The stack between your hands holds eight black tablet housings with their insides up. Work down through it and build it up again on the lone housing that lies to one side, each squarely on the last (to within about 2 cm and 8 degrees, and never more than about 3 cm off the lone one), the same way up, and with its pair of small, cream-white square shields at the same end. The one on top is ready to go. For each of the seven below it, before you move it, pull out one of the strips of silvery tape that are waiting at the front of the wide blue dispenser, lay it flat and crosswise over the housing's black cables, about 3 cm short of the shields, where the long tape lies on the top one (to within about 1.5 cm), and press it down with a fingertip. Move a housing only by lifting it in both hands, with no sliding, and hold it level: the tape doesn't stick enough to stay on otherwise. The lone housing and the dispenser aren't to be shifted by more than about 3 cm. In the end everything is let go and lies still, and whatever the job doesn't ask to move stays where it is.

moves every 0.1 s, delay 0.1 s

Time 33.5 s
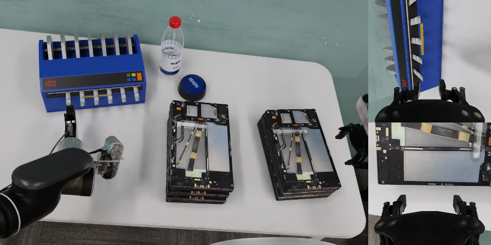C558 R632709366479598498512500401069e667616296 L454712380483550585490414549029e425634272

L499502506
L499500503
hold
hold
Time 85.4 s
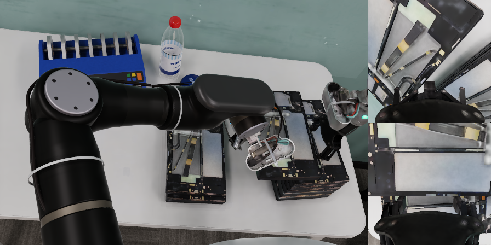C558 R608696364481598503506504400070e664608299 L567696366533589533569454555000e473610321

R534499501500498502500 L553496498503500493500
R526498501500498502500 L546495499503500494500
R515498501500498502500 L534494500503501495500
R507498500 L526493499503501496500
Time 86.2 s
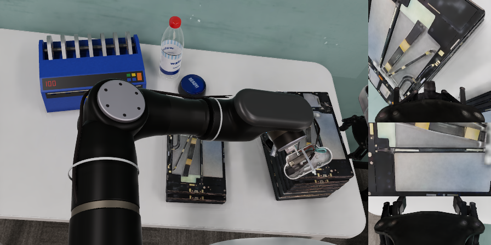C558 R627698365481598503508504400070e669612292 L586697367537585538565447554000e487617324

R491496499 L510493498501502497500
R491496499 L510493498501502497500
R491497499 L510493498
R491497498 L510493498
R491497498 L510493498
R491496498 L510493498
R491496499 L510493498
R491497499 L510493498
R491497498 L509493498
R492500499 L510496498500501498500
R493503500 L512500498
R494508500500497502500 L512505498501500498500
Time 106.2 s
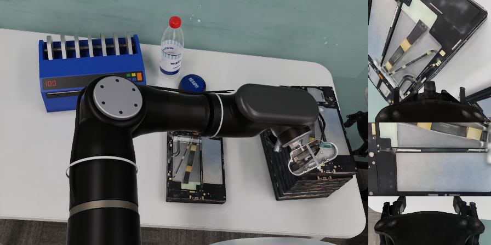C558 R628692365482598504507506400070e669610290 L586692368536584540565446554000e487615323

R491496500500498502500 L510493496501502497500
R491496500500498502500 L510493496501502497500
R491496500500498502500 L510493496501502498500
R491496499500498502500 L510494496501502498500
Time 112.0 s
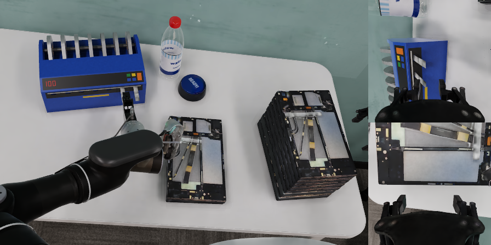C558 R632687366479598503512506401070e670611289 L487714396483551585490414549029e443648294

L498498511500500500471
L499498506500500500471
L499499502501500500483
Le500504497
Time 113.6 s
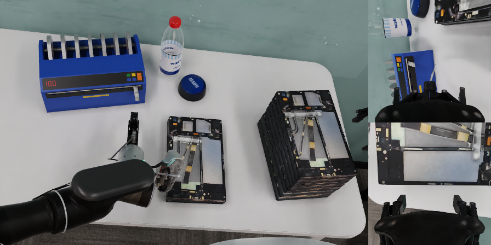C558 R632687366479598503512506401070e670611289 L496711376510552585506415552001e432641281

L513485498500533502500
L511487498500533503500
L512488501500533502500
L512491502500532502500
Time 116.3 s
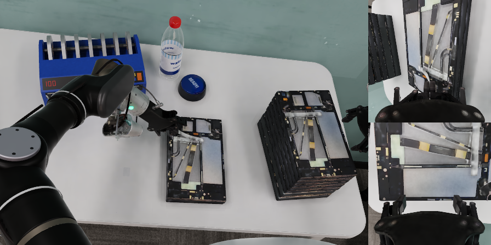C558 R621687365479598503509505401070e669609291 L521717376562578498578438500001e454632311

R465501494499501500500 L498516499501502522500e516484512
R465501494498501500500 L499513499501501520500e518483513
R465501495498501500500 L497508500502501514516
R465501495499501500500 L499504500501501507516
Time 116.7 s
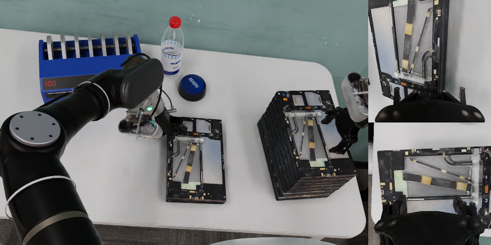C558 R608687363479598502507504400070e666608296 L520722376541591498591459499002e459628314

R466502495499501500500 L498501500500501503512
R466502494499501500500e487491516 L498498501
R465501494499502500500e486491517 L498495502500500503500e505485504
R467501495 L500492501501499505500e507481506
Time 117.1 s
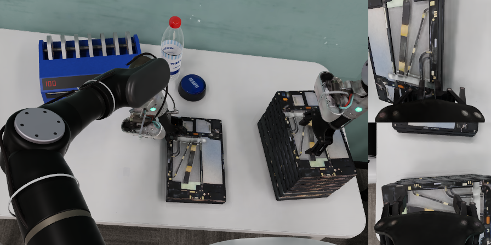C558 R594687360479598502504503400070e661605302 L520722376536593497593463499015e461627316

R466501495499501500500 L508492501502501509485
R465502494 L518494499501501510485
R465501495499501500500 L526500498501501508493
R465501495499502500500 L525505499502500507500
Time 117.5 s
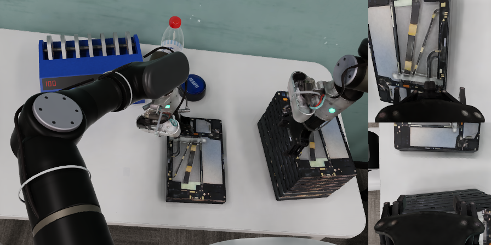C558 R580687358479598502501502400070e654604309 L524720376525597499597475499000e466621319

R468501495 L518510499501500505500
R470501496499501500500 L512511500501501503500
R479501497 L503512500e511501503
R487501498 L501512498e508500502
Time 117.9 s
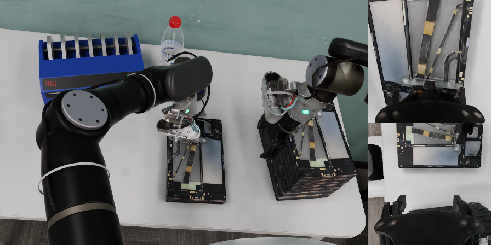C558 R567687356480598501499501400070e647604315 L531723376520598500598480498000e474622321

R496501500 L498507500
L498506500
L498506500
Re499495500 L498506500
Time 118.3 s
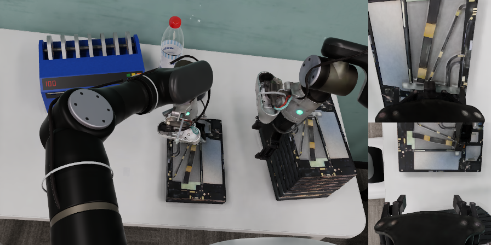C558 R565687356480598501499501400070e646605317 L532724375520598500598480498000e475622321

Re499495500 L498506500
L498506500
L498506500
L498506500
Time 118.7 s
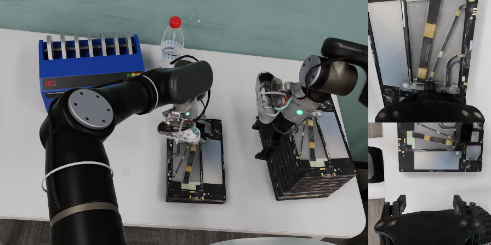C558 R565687356480598501499501400070e645604317 L532724375520598500598480498000e475622321

L498506500
L498506500
L498506500
L498506500
L498506500
L498506500
L498506500
L498503500
L497499499500499501500
R499502500 L490495495500493500500
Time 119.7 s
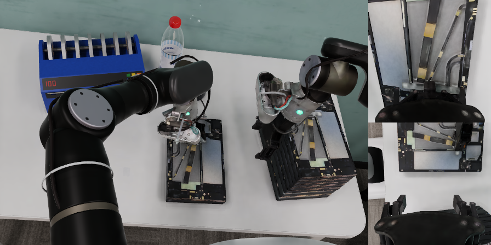C558 R565687356480598501499501400070e645604317 L532724375520598500598480498000e474621321

R499503500 L483491491500489499500
R498514499 L472491484501482497500
R497524499e495505505 L466494477502475496500
R495538497e492513509 L464500474501475496500
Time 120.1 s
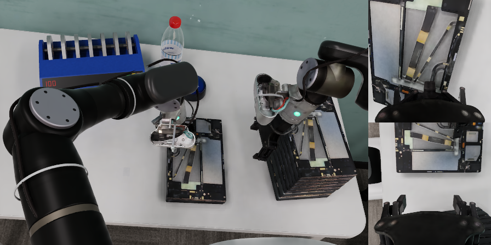C558 R564692356479598501499501400070e644606318 L520721370522597508594477526000e460618315

R495547499 L470504474500477495500
R494553497498501500500 L481510482500482496500
R494553497 L491516488499487498500
R495548496 L499516492499492499500
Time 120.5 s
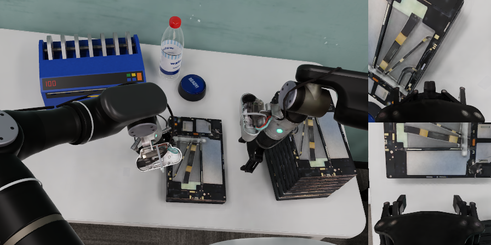C558 R561711357479598502498501400070e640614322 L512724363524596516582472550000e447618308

R495542496 L500513496500495499500
R496533498 L501508497
R498526498 L500504498
R499516499 L500502499
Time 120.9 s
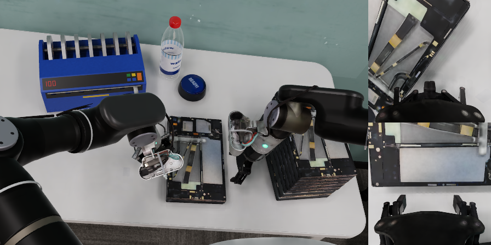C558 R559724356479598501498500400070e637622324 L512727362524596517579471553000e446620307

R500511499
R500505500
R501503499
hold
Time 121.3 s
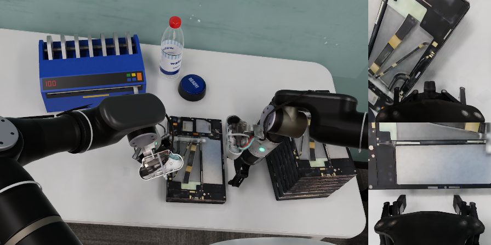C558 R559727356479598501498500400070e635624325 L512728362524596517579471553000e446620307

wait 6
R498500500 L502500500
R497500500 L503500500
R495499500 L505500500
R493499501 L506499500
R491498501 L509498499
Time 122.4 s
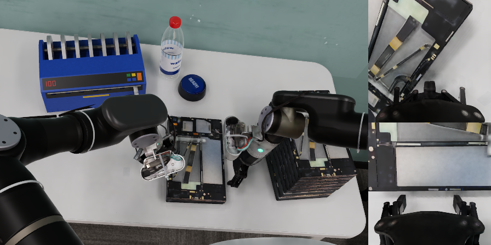C558 R558728356479598501498500400070e635624325 L513728362524596517579471553000e447620308

R490497500 L510497499
R491495500 L509495499
R491494501 L509494499
R491490501 L510490499
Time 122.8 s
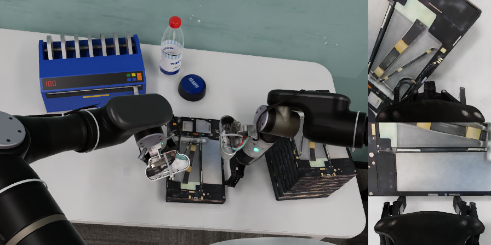C558 R556727356481598500498500400070e633624326 L515728362522596517579472554000e448620308

R491486502 L511486498
R492477502 L511478498
R492471502 L511472498
R493462503 L512463499
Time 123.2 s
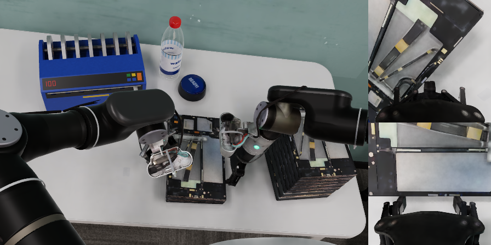C558 R556723355482598500497499400070e633622326 L515723362521596517579473555000e447617308

R493456503 L512457499
R494448504 L513450500500502497500
R494444503 L514446499500502497500
R498444504502499503500 L517445500501501497500e494486494
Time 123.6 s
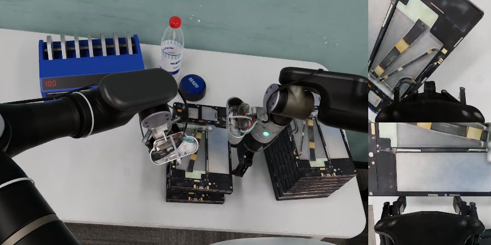C558 R557707355482598499497499400070e636613324 L515707362521596516579474555000e445611306

R501446504501498503500 L520447499502501497500e497489495
R510454505501498502500 L530455499502501495500
R518462505502498502500 L538462499503501495500
R530474504502497502500 L549473498504502494500
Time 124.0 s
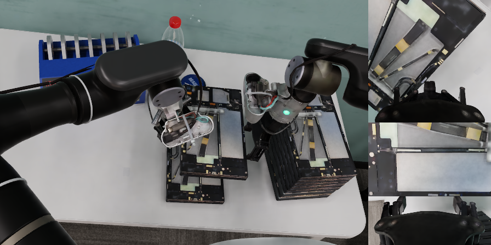C558 R562689357481598499498499400070e641603319 L520690363522596518577472557000e445606305

R538482505502496502500e524485475 L557481497504502493500
R543491503502497502500e526491474 L562489497504501493500
R545495504502497501500 L565493497505500492500
R546497503502497501500 L565495496505501492500e531513519
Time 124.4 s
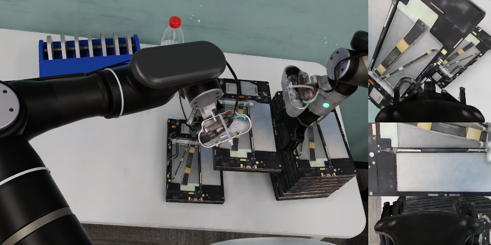C558 R584685360481598501502502400070e653599308 L542685365527593526574463557000e455606312

R545498503502497502500 L565496496505501493500e533515519
R545499503502497502500 L565497496505500493500
R545498503502497502500e523516474 L565497497506501493500
R544498503502497503500e521519475 L563495497506501493500
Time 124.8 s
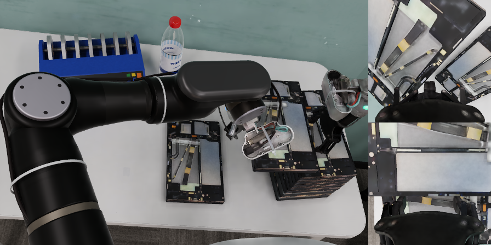C558 R603686362482598503505504400070e662601299 L561686366531589533570455555000e467610318

R541499503502497503500 L560495497505500493500
R533499503501497502500 L553495497504501493500
R526497502501498502500 L546495497504501494500
R515496501501498502500 L534494497503501495500
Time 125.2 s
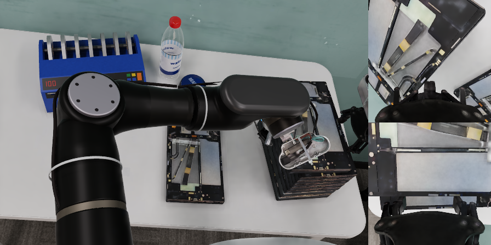C558 R622687365481598505508507401070e668607291 L580687367535585539566448554000e480613323

R506497500500498503500 L526494496502502496500e513509501
R498496501e502506498 L517493497501502497500e507508501
R494496499e501505499 L513493495500502497500
R491496499 L510493496501502498500
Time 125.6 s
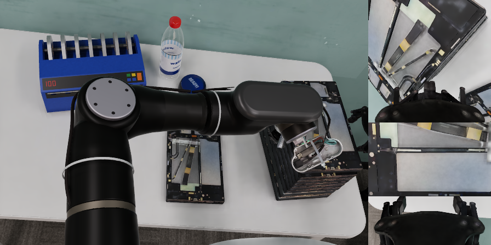C558 R628687365481598505509507401070e670609288 L586687368536584541565446553000e485616323

R491496499 L510493496501502498500
R491496499 L510493496501502497500
R491496499 L510493496500503497500
R491496499 L510493496500503498500
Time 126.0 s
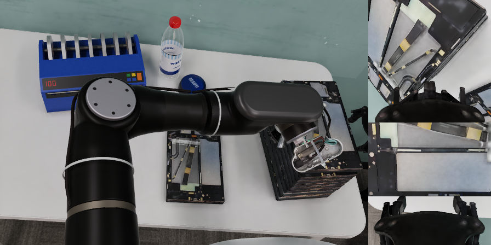C558 R628687365480598505508507401070e670609288 L586687368536584541565446553000e485616323

R491496499 L510493496501502498500
R491496499 L510493496501502497500
R491496499 L510493496501502497500
R491496499 L510493496501502498500
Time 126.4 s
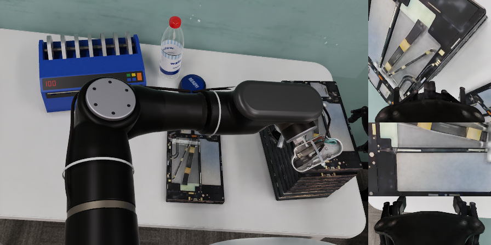C558 R628687365480598505508507401070e670609288 L586687368536584541565446553000e485616323

R491496499 L510493496501502498500
R491496499 L510493496501502498500
R492500499 L511497495501502497500
R493503499500498502500 L512500494501501497500
R494508499500497502500 L513505493
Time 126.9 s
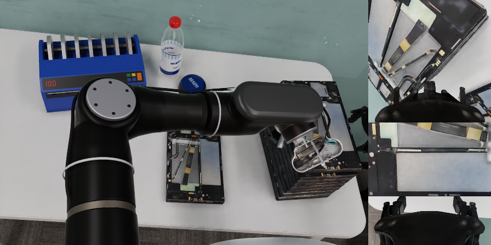C558 R628688365480598505509507401070e670610289 L586688368536583542564445554000e486617323

R494511499500496502500 L513508493500501498500
R494509499500497502500 L512506494
R493505499 L511502495
R495501499 L508500496501502498500
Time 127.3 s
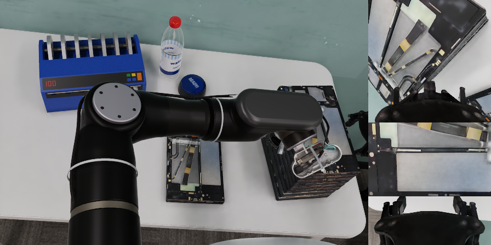C558 R629692366480598505511507401070e670610289 L587692367536584542564446555000e487619323

R498500499 L505501495501502498500
R502499499 L501502494e494509499
R507499499 L497503494e491509499
R508499500 L495502495
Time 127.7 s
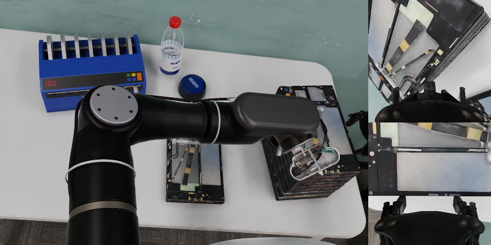C558 R629692366479598505513508401070e670611289 L587692366537582543564444553000e486621323

R507500500 L494500499
R504500500 L497499499
R502499500
hold
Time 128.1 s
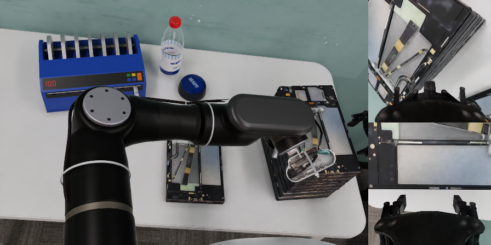C558 R631692366478597505512508401070e670611288 L586693366538583542564444553000e483621323

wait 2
R501496500 L493497500
R501493500 L486494500
R500486501 L470491503501497499500
R500480501 L457488505502495499500
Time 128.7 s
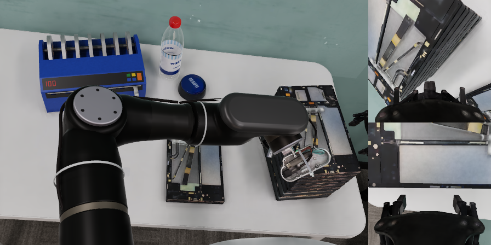C558 R632690365478598504512507401070e670611288 L581692365538582542563444553000e478621322

R499479502 L445492507503493499500
R499481502 L438495508504492498500
R499487501 L434503508505490498530
R499492501 L435509508505488498530e451510472
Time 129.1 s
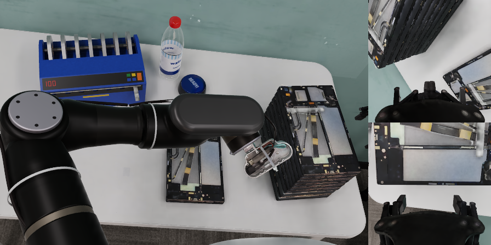C558 R632683366478598504512507401070e671609287 L557688369535579551555439557004e459619315

R499496500 L436515505504487497523e455515469
R499498500 L436517505504487497506
L437518506504487497500
L438519507504486497500
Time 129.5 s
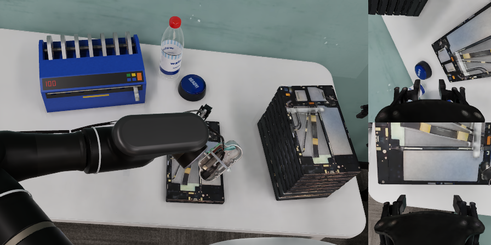C558 R632682366479598505512507401070e671609287 L527694373526572565539431561029e441624301

L445521510506483497500
L453523513507480496500
L465527516508477495500
L471528520509474494500
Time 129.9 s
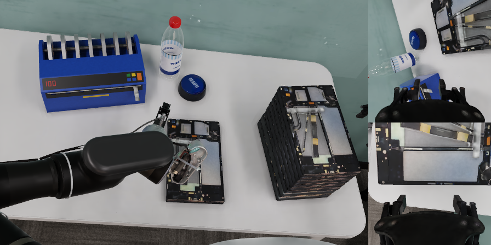C558 R632682366478598505512508401070e671609287 L506701379508561579517421559030e436632294

L480529520508476494500
L481528521508477495500e524551498
L485522520506483496500e521542496
L488519517503489497500
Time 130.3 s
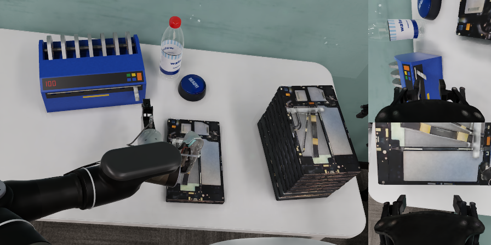C558 R632682366478598505512508401070e671609287 L500709387489551585495414551030e443646295

L492510514501494499500
L497505509
L499502504
hold
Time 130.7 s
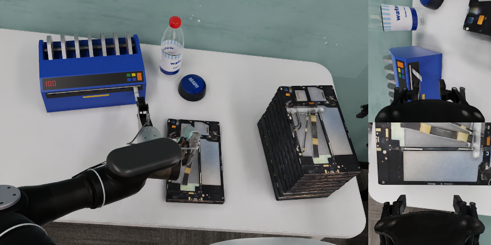C558 R632682366478598505512508401070e671609287 L497713391483550585490414549030e446652295

hold
hold
L500500504
L500500507
L498499514
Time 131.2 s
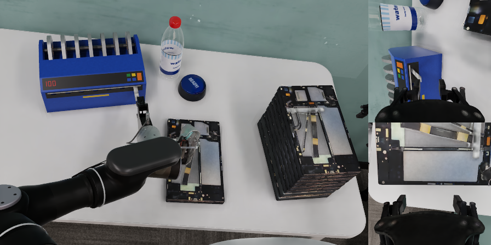C558 R632682366478598505512508401070e671609287 L497714393483551585490414550030e447652295

L497498519
L496498520
L496498518
L497499511500500500471e504504500
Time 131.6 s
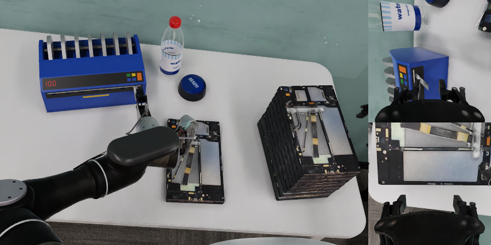C558 R632682366478598505512508401070e671609287 L495714400483551585490414550030e449652297

L498498506501500500471e502505498
L500502501500499500483
L500502499
hold
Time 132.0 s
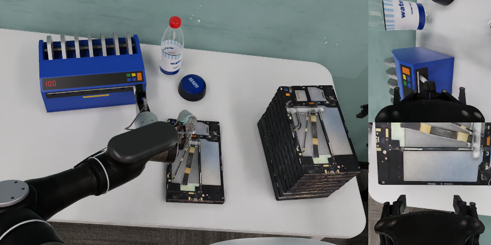C558 R632682366478598505512508401070e671609287 L495713401483550585490413549001e449653297

L500501499
L501500494
L502500489
L504501476
L506501466e490507484
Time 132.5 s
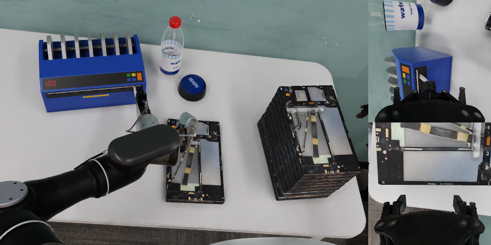C558 R632682366478598505512508401070e671609287 L495712397482549585490413548001e448653295

L509501460499503499500e486506481
L510501457499505499500
L511498466499513500500
L515498474498521500500
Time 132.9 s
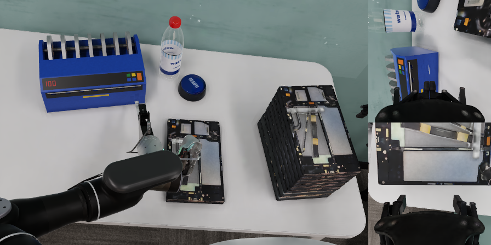C558 R632682366478598505512508401070e671609287 L499712383488550586493413550001e442653289

L511496486499527501500
L512495493499533502500e472474477
L508493497499533502500e477474481
L506493498499532502500
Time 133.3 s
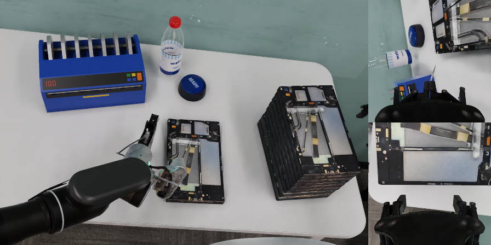C558 R632682366478598505512508401070e671609287 L507711377526553581517415550001e432644281

L507494501500532502500
L508496502500532502500
L510498504500532502500
L513500506500531502500
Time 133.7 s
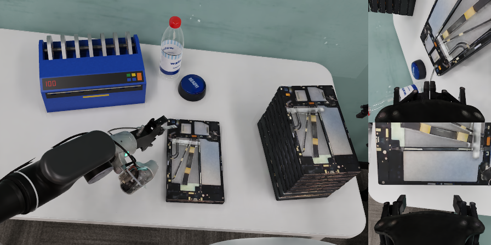C558 R632682366478598505512508401070e671609287 L513710375561555557541416536001e430637281

L515501507499532502500
L516502507499532502500
L514502509500529502500e540506543
L513503509500526502500e547504543
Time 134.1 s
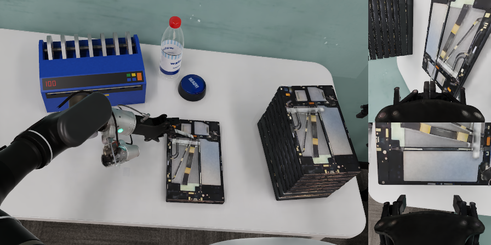C558 R632682366478598505512508401070e671609287 L521711375580556520555417513001e440637296

L509501509499517501500
L505500508500510501500
L500501504500505501500
L500501502
